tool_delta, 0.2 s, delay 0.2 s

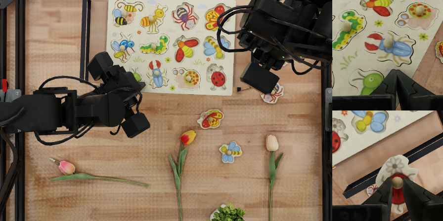R 197 640 140, -7 98 16, 49 -10 86, 11. L -68 707 66, 61 71 35, 51 -1 -86, 0. Camera 871, -1 100 1, 100 1 0

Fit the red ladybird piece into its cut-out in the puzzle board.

R543417531500508560489
